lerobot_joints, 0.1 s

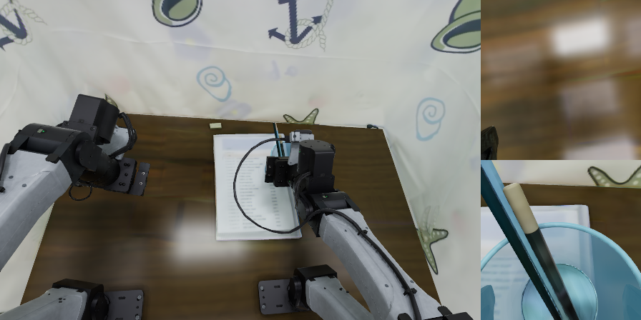R joints 4 61 28 -8 2 3, 312 -216 110, 75 1 -66, 1 -100 0, 87. L joints -12 74 59 -61 0 -1, 253 177 138, 24 -5 -97, -18 -98 0, 97. Camera -3 -5 706, 47 -14 -87, -7 -99 12
{"right_j1.pos": 4.0, "right_j2.pos": 61.2, "right_j3.pos": 27.8, "right_j4.pos": -7.8, "right_j5.pos": 2.4, "right_j6.pos": 2.5, "right_grip.pos": 88, "left_j1.pos": -11.9, "left_j2.pos": 73.9, "left_j3.pos": 59.2, "left_j4.pos": -61.1, "left_j5.pos": -0.2, "left_j6.pos": -1.5, "left_grip.pos": 99}

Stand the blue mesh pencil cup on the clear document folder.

{"right_j1.pos": 12.1, "right_j2.pos": 60.3, "right_j3.pos": 25.9, "right_j4.pos": -7.5, "right_j5.pos": 6.0, "right_j6.pos": 6.5, "right_grip.pos": 82, "left_j1.pos": -11.9, "left_j2.pos": 73.9, "left_j3.pos": 59.2, "left_j4.pos": -61.1, "left_j5.pos": -0.2, "left_j6.pos": -1.5, "left_grip.pos": 100}
